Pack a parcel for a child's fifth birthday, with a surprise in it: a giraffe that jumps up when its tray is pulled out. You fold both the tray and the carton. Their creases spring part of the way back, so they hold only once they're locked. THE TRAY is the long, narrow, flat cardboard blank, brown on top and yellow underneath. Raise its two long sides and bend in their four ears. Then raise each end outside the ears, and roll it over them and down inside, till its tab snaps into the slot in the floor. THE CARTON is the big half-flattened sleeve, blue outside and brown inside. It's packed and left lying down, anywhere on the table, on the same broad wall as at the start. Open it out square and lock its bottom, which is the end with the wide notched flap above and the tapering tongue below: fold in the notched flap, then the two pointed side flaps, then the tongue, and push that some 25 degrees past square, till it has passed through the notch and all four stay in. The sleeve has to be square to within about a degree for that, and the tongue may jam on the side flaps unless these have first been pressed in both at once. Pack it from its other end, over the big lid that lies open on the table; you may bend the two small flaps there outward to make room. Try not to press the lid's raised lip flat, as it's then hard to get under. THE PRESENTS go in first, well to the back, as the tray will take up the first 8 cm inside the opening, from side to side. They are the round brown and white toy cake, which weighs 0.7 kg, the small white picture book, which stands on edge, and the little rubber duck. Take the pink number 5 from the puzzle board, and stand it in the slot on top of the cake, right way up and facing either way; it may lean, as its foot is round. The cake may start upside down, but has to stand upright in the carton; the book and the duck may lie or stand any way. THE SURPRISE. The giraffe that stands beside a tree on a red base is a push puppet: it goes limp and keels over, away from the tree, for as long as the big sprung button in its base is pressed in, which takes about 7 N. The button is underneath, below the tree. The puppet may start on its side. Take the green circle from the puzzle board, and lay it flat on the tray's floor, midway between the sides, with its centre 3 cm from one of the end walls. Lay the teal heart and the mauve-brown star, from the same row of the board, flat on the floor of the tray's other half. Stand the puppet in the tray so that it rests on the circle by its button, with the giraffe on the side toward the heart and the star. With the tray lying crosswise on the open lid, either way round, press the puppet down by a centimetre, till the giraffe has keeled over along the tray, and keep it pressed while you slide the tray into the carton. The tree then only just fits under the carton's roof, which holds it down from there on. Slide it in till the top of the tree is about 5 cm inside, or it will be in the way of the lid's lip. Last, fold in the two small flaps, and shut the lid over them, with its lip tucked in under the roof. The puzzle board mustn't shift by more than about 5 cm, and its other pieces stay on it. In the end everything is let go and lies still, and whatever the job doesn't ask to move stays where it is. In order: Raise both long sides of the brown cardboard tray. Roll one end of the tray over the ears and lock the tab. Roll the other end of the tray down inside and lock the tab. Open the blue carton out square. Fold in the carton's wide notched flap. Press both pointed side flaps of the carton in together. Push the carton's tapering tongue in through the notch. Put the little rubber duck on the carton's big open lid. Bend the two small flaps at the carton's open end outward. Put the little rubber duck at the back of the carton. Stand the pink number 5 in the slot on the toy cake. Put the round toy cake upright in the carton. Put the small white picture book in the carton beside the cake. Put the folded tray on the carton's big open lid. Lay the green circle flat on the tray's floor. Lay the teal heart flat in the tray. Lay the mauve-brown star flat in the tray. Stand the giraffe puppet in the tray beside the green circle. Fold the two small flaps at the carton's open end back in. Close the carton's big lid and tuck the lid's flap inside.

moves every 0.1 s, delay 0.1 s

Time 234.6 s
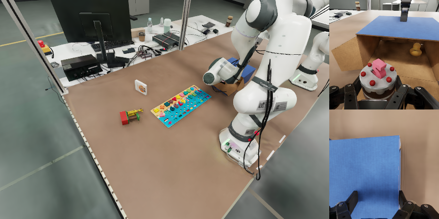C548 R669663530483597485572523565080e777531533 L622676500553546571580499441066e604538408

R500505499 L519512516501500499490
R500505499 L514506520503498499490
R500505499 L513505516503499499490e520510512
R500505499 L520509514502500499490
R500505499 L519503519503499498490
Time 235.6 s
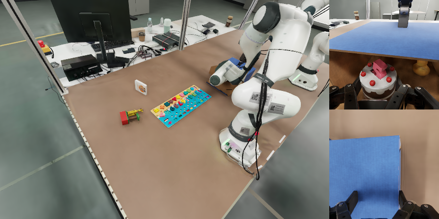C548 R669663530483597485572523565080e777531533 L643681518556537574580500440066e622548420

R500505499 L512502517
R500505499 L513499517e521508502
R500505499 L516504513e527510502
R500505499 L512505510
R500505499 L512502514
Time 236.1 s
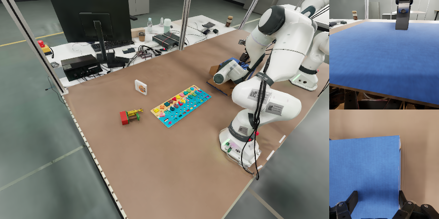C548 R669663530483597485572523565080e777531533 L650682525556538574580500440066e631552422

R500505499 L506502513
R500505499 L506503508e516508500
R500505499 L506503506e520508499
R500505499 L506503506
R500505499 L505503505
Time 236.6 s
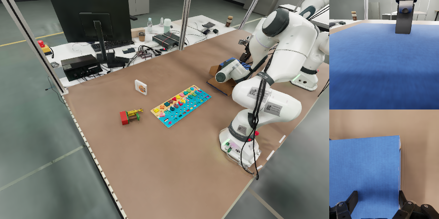C548 R669663530483597485572523565080e777531533 L655683529555538574580500440066e637556422

R500505499 L500503507
R500505499 L502504506e513508500
R500505499 L504505504e516509499
R500505499 L503504502500499500514
R500505499 L500501501500499500514
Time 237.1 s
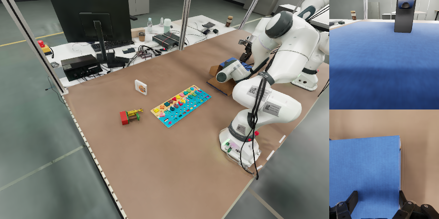C548 R669663530483597485572523565080e777531533 L656684531555538574580500441066e641558422

R500505499 L498499502500499500514
R501505499 L498502500500499501508
R501505500 L500505498
R501505500 L500505499
R501505500 L500505498
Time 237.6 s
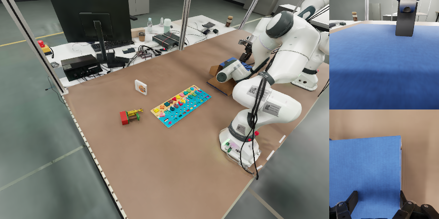C548 R669663530483597485572523565080e777532533 L655683532555537575581500441080e641558422

R501505500 L500505498
R501505500 L500505498
R501505500 L500505498
R501505500 L500505498
R501505500 L500505499
R501505500 L499503500
R501505500 L499503500
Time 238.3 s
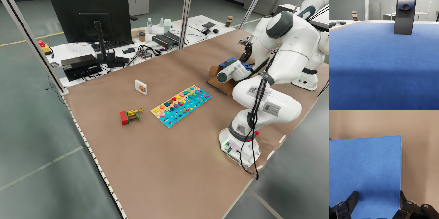C548 R669663530483597485572523565080e777532533 L656683531554537575581500441080e641558422

R501505500 L499503500
R501505500 L499503500
R501505500 L499503500
R501505500 L499502500
R501505500
R501505500
R501505500
R501505500
R501505500
R501505500
R501505500 L492500489
R501505500 L484499478
R501505500 L477495470
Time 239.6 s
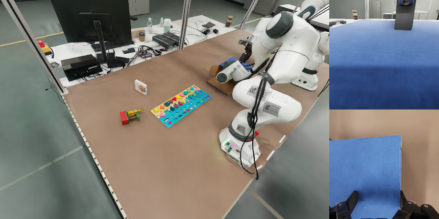C548 R669663530483597485572523565080e777532533 L652685528553538575582500442080e641557421

R501505500 L476492469499501500500
R501505500 L469492467497501502500e498483485
R501505500 L463491463495501503500e498481482
R501505500 L462486461493501503500
R501505500 L464482462492501504500
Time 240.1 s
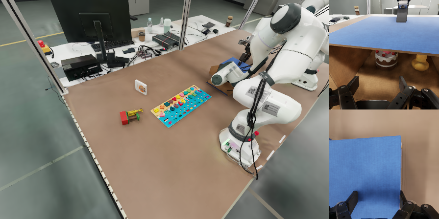C548 R669663530483597485572523565080e777532533 L638682512552544573581500442080e637549415

R501505500 L462476465490500507500
R501505500 L464475465488500508500
R501505500 L462478475486498504500
R501505500 L455483484485496499500
R501505500 L447491494484494496495
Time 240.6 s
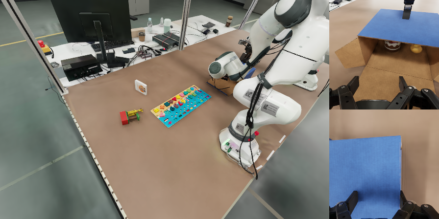C548 R669663530483597485572523565080e777532533 L614671496545564563583495445080e623534400

R501505500 L445493499483493494495
R501505500 L445493502483492494494
R501505500 L445495501483492494500
R501505500 L445495501483491494495
R501505500 L445495502483490494500
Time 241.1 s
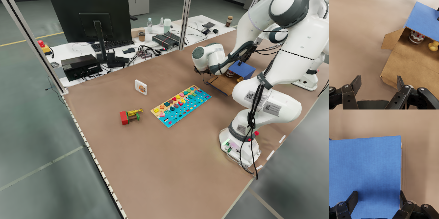C548 R669663530483597485572523565080e777532533 L585667496543575550589472465073e616535404

R501505500 L444494502483490495494
R501505500 L445495501483490496500
R501505500 L445494499483490496495
R501505500 L446494497483489496500
R501505500 L446493494483489497495
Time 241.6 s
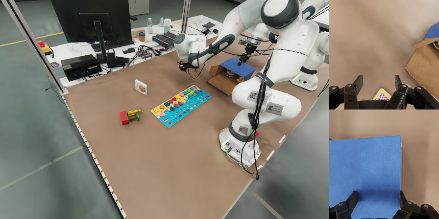C548 R669663530483597485572523565080e777532533 L558665497541584537591460490065e613542414

R501505500 L446493492483489498500e477518520
R501505500 L447493490484489498495e474518517
R501505500 L447493487484488498500
R501505500 L448493483484488498500
R501505500 L450493483484488500500
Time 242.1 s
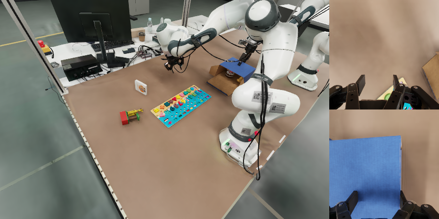C548 R669663530483597485572523565080e777532533 L530661491538590521588458522059e601552424

R501505500 L450492480484487500492
R501505500 L450491476484487500492
R501505500 L451492473484487501493e465519503
R501505500 L451491471484487501500e464518499
R501505500 L453490470485487502500
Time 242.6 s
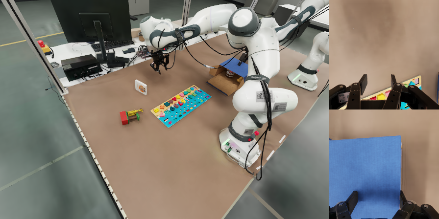C548 R669663530483597485572523565080e777532533 L504658479533594504580470552050e586563428

R501505500 L452491469485487502500
R501505500 L452492470485487503500
R501505500 L452491470485487503500
R501505500 L451490469485487504500
R501505500 L452490468485487504500
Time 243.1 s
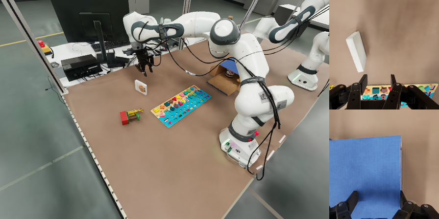C548 R669663530483597485572523565080e777532533 L479654463529595488565490575050e568575425

R501505500 L472493482490493503500
R501505500 L492497495496498500500
R501505500 L504499503
R501505500 L504499501
R501505500 L500499496e502495500
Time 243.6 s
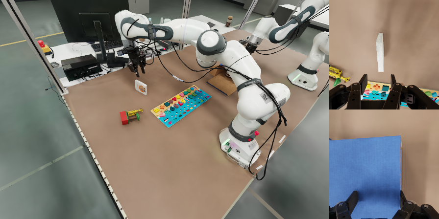C548 R669663530483597485572523565080e777532533 L470652458528594480558499581050e555584419

R501505500 L500499497
R501505500 L500498499
R501505500
R501505500 L500499498
R501505500 L500499498
R501505500
R501505500
R501505500
R501505500
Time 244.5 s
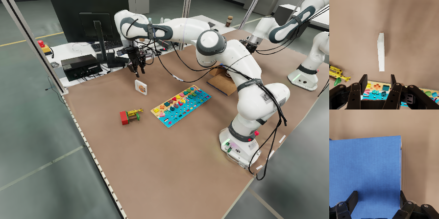C548 R669663530483597485572523565080e777532533 L470652457528594480558500581050e555583418

R501505500
R501505500
R501505500
R501505500 L503513499
R501505500 L505526498
R501505500 L506535498
R501505500 L505530498
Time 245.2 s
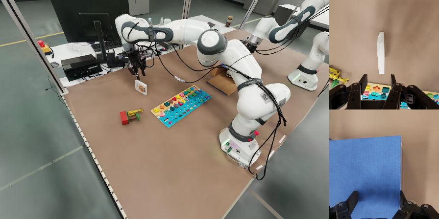C548 R669663530483597485572523565080e777532533 L471658456529594480558500582050e557583420

R501505500 L502517499
R501505500 L501514498
R501505500 L502513498501499501500
R501505500 L503515498
R501505500 L503510499
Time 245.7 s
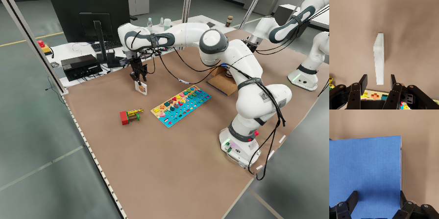C548 R669663530483597485572523565080e777532533 L472668455529594480557500582050e560584423

R501505500 L502505499
R501505500 L501505499
R501505500 L501507498
R501505500 L502508499
R501505500 L502508499
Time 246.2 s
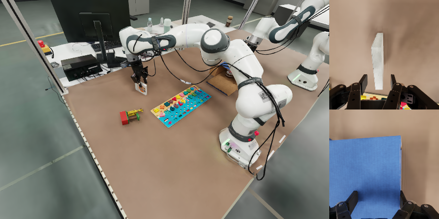C548 R669663530483597485572523565080e777532533 L474672455528594480557500582050e562584425

R501505500 L501506499
R501505500 L500503499500500500460
R501505500 L499500500500500500460
R501505500 L499500500500500500460
R501505500 L499500500500500500462
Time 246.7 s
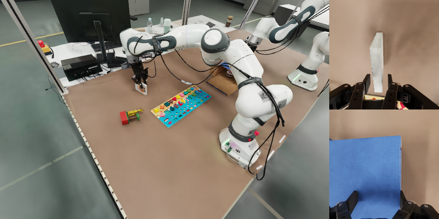C548 R669663530483597485572523565080e777532533 L474673455528594480557500582033e563584426

R501505500 L500501500500500500472
R501505500 L500500500500500500481
R501505500 L500500500500500500486
R501505500 L500500500500500500486
R501505500 L499500500500500500486
R501505500
R501505500
